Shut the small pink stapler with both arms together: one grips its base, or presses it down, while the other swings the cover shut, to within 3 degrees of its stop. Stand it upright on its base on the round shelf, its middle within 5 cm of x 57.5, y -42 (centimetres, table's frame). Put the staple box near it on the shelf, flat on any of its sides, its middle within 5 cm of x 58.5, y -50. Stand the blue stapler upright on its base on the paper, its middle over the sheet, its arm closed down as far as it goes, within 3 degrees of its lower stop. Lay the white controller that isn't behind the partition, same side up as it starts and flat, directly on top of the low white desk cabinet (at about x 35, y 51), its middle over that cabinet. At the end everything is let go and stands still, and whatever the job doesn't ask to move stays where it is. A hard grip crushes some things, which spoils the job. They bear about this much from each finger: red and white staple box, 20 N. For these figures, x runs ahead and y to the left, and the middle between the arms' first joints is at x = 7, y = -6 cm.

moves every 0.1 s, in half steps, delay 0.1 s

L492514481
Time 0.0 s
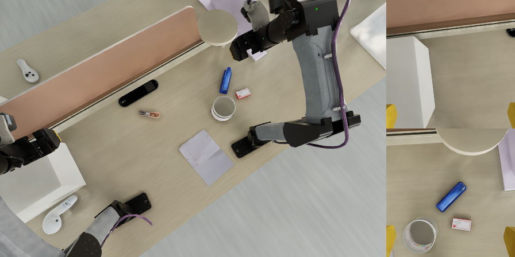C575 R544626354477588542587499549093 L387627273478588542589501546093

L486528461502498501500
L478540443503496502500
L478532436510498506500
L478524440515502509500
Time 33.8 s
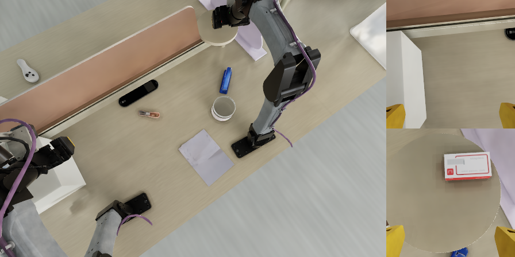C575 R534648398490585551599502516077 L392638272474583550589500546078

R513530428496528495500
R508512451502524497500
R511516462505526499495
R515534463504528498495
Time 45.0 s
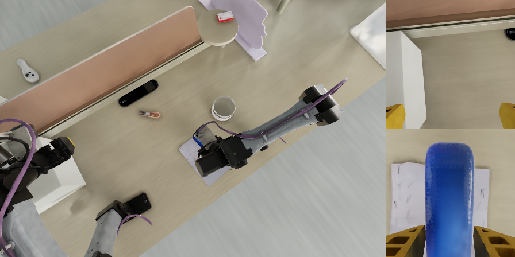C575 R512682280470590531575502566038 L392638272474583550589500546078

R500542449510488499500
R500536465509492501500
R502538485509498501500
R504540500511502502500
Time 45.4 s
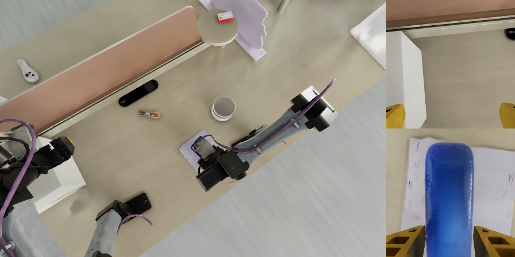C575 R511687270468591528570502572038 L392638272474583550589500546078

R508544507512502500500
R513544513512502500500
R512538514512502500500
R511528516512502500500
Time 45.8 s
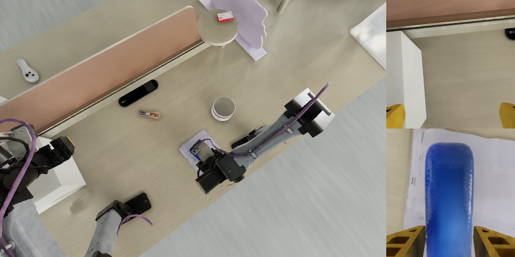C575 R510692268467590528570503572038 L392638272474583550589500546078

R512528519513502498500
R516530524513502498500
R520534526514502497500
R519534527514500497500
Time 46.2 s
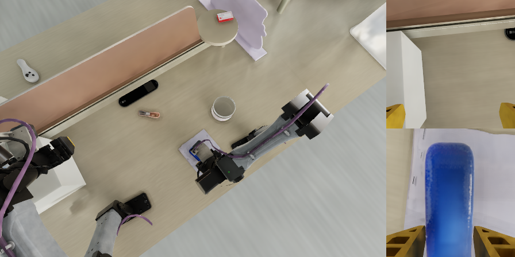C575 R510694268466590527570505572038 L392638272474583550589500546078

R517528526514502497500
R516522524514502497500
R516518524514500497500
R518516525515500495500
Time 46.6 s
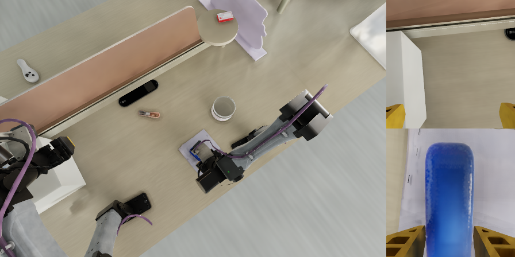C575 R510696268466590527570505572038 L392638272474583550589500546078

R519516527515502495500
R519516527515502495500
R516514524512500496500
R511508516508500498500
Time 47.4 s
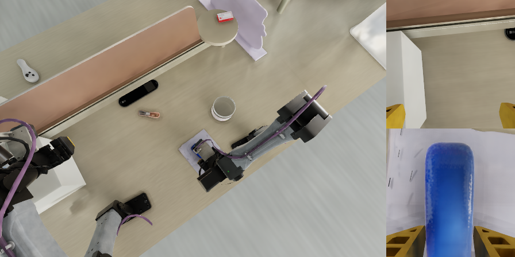C575 R511698271467589532570500571038 L392638272474583550589500546078

hold
R503506499 L507508504502508501500
R503510499 L515518509503516502500
R503508499501500498524 L531534519507530504500
R498506496500500500524 L543544526510540503500
R501480491497500501515 L552544534514550504495
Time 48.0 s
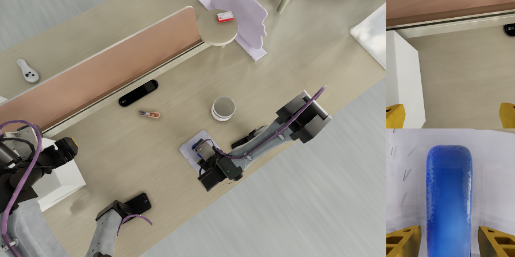C575 R512698272468589533570498571054 L393642273477583551591500541078

R503456488 L554540539517554506495
R502426489497500501500 L549536539520552505495
R496402491497498505500 L547530538520548505500
R498400496 L540522534519544504500
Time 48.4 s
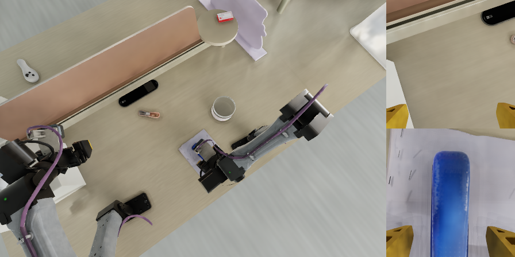C575 R512693271467589533569498572061 L400651277489580558598498520072

R486428524504492505500 L542520532519542504500
R470454550511486504500 L543522530517542503500
R456470565512482507500 L545526527516542500500
R443478568514478511500 L545526527516542500500
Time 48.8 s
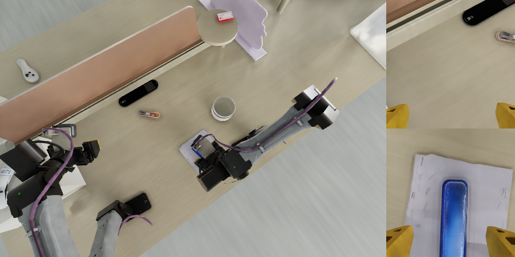C575 R508683277463586535568499573061 L406656281501576564600499500072

R434486563511472516500 L545528527516542500500
R426488558510468518500 L546532528514542499500
R418486556510466522500 L546536528514542497494
R410482549508464526500 L546536528512542496494
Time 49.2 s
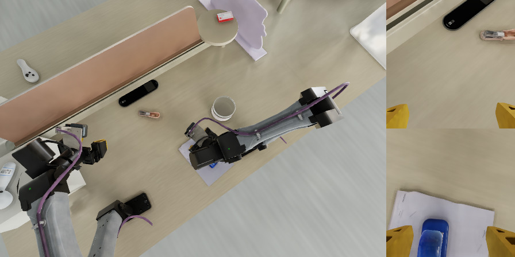C575 R502683288459583539563495577061 L410660284511573567599500484070

R406482544505462526500 L546536525513542494500
R401480541503460530495 L548534524515542495500
R396478538503460530495 L548534522515542495500
R394484537503460530500 L550534521513542494500
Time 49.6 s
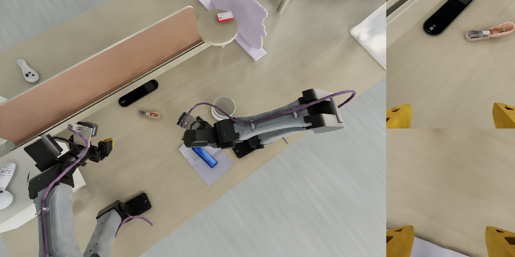C575 R493684300450577539556495583058 L415666288524570567595499468066

R390486532505458531500 L549534520513542494500
R388484531503458534500 L550536518512542491500
R384480531503458537500 L550536518512542491500
R381476531504460540500 L551536516512542491494
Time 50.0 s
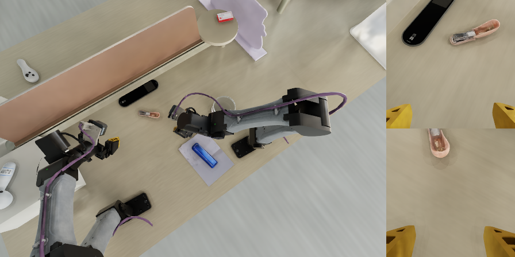C575 R483687309442574534546495589057 L420672292536567565588499452066

R376470528506460541500 L554536516512544491494
R372460526507460544500 L551534512511542490500
R370446527506462548500 L557540513512546488500
R378440525506466548500 L556538515513548487500
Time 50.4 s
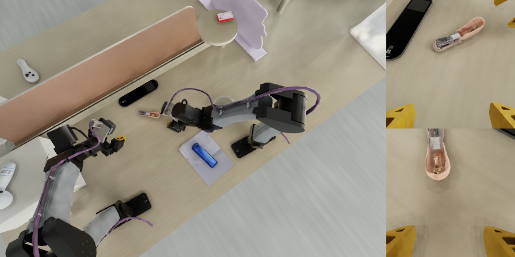C575 R471693316433569527535497594057 L426679295551564557576498435061

R399438517505470543500 L547524514513540487500
R424438503504476535500 L542512516514536488495
R441438497503480530500 L536502517516532489495
R449444495502484527500 L537504515512530488500
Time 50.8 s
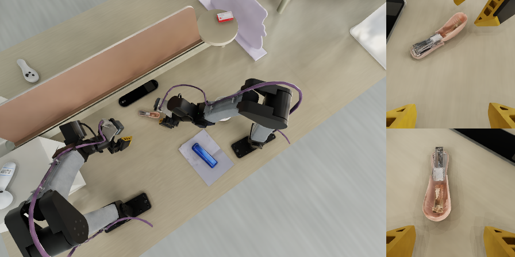C575 R464693318427564524529498596057 L431685297561561550565498424057

R454448496502486524500 L534508509509528489500
R457450498502486524500 L530504504506522490500
R457452498500486523500 L528502500504520489500
R462456498501488522500 L527502498503518488500
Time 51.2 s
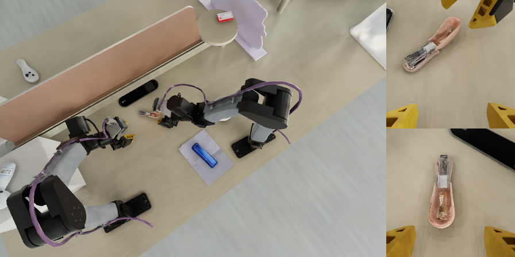C575 R462690318424561522527498596057 L433687300567559546556501417056

R473470498501492514500 L527504498501518487500
R486484496499494509500 L530506497499518486500
R495496497 L526504495498516487500
L524500491497512486500
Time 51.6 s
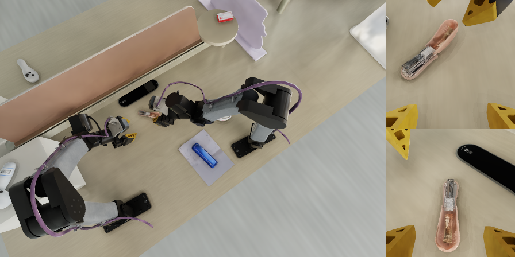C575 R458686318418555519522500597057 L435689302570557543550504413056

L520496486494508487500
R503502502 L521496485492506486500
R503502502 L519496484492506486500
R503504502 L519498484492506486500
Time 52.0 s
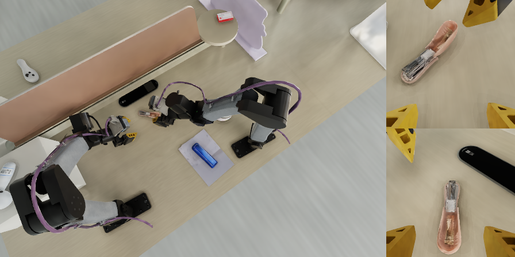C575 R458685318418555518522501598057 L435689303571556543549505413056

R502502501 L516498484491504488500
L513498487493502491500
L508498491496502495500
R502504501 L503500495
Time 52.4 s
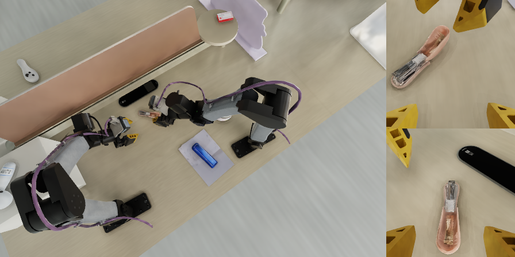C575 R458685318418555518522501597057 L437688301575554540547500412056

hold
hold
hold
hold
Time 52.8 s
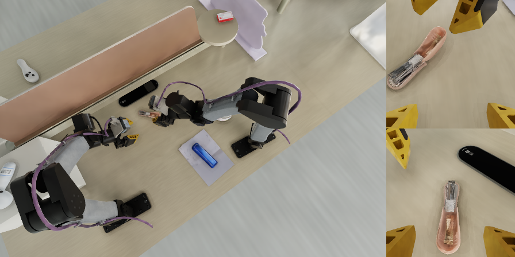C575 R458686318418555518522501597057 L438688300575553539546499411056

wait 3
R504516498501504498500
R506530494501506498500
R496538495
R488534500
R485528498
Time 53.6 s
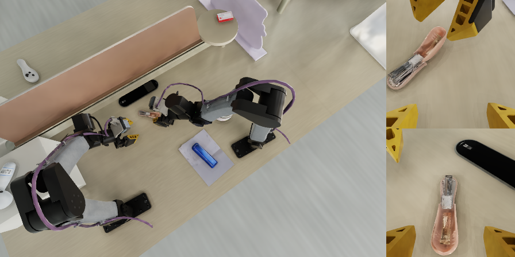C575 R458690319420556520524500597057 L438688300575553539546499411056

R480514498
R475500499500502507500
R471492499501502510500
R472492497501502510500
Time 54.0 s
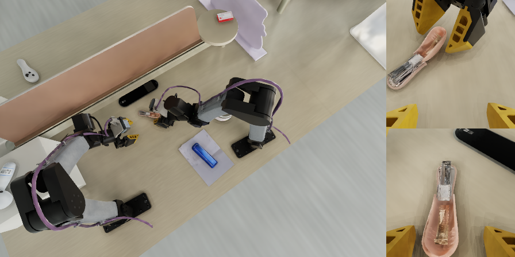C575 R457695319421558520524500597057 L438688300575553539546499411056

R474498496500502507500
R477498496500502507500
R481494496499502506495
R485488493500502507495
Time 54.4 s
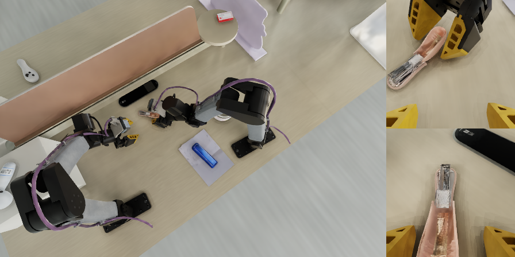C575 R455697320421557520524500597056 L438688300575553539546499411056

R488486493500502507493
R488488493
R488488493
R491492495
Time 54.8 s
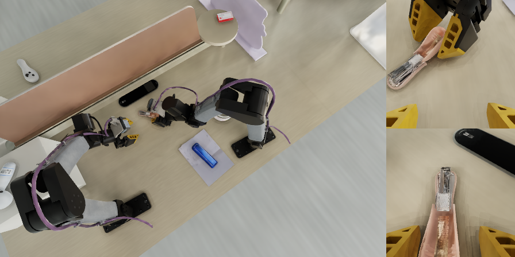C575 R454696320420556521525500597048 L438688300575553539546499411056

R495494497
hold
R498500499500500500495
R500500500500500500495
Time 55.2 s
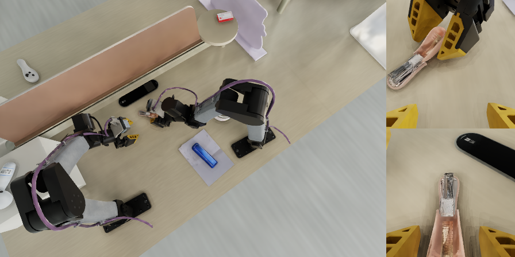C575 R453695319419555521525500597046 L438688300575553539546499411056

R500502500499498497492
R500502500499498497492
R501502498499498497492
R504506498499500497492
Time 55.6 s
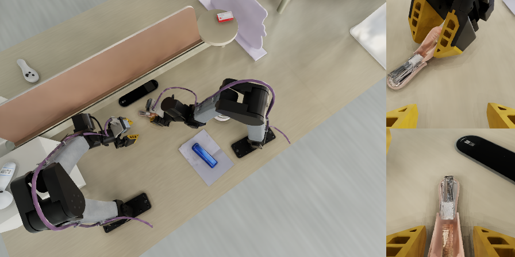C575 R453695319419554521526500597036 L438688300575553539546499411056

R505506499499500497492
R505506499499498497492
R505506499499498497492
R505506499499500497492
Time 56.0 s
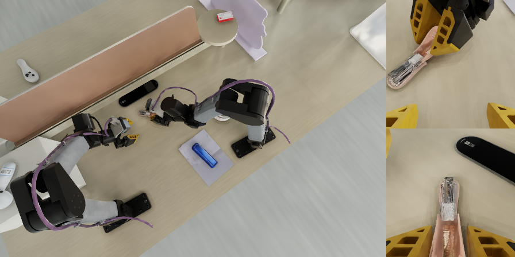C575 R452695319419554521526500597025 L438689300575553539546499411056

R505506499499500497492
R505506499499500497495
R505506499499500497495
R505506499499500497506
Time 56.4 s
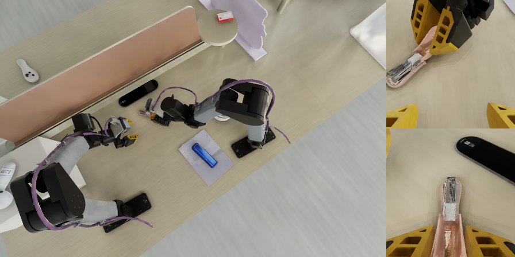C575 R452695319419554521526500597023 L438689300575553539546499411056

R505506499
R505506499
R505506499
R505506499
R504506498
R504506498
R504506498
R504506498
R504506498
R504506498
R504506498
R504506498
R504506498
R504506498
R504506498
R504506498
R503504499
R503504499
R503504499
R503504499
R503504499
R503504499
R503504499
R503504499
R504490498499494497500
R503474495499490497500
R503470488500476500500
R501470482501464503500
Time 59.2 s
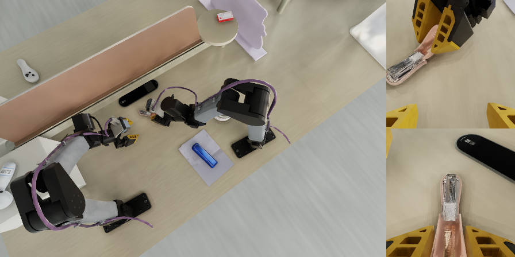C575 R454695318420557519523500597023 L438689300575553539546499411056

R496470476501452505500
R495470474500446507500
R493470468499440509500
R491468464499438509500
